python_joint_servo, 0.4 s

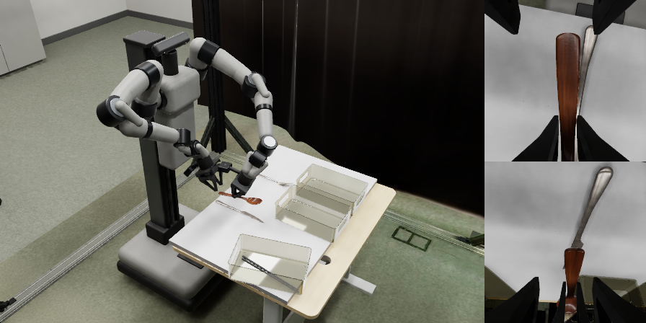R joints -74 71 -108 -138 -83 -8 -48, 276 -118 120, 45 7 -89, -16 99 0, 41. L joints -67 4 -83 -63 1 -33 -76, 346 -100 94, -42 -6 -90, -15 99 1, 13. Camera 1153 -1301 1239, -45 69 -56, 84 54 0
right.servo_j([-1.294, 1.237, -1.881, -2.401, -1.449, -0.134, -0.831])
right.gripper.move(0.041)
left.servo_j([-1.174, 0.078, -1.455, -1.097, 0.015, -0.578, -1.323])
left.gripper.move(0.013)

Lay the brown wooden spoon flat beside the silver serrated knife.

right.servo_j([-1.302, 1.231, -1.885, -2.397, -1.436, -0.137, -0.829])
right.gripper.move(0.042)
left.servo_j([-1.169, 0.069, -1.449, -1.091, 0.009, -0.579, -1.321])
left.gripper.move(0.000)
